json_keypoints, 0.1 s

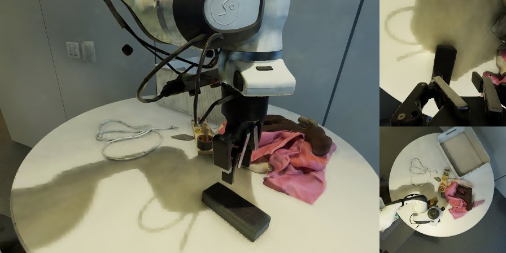R 310 -306 81, 1 -3 -100, 96 -28 2, 60. Camera -55 -354 343, 83 33 -44, 38 -92 3
{"arm": {"points": [308.5, -302.9, 200.8, 271.5, -294.9, 80.1, 348.2, -317.2, 81.6]}}

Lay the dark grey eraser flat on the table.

{"arm": {"points": [280.2, -312.9, 180.4, 244.7, -295.1, 60.4, 316.2, -329.9, 60.4]}}
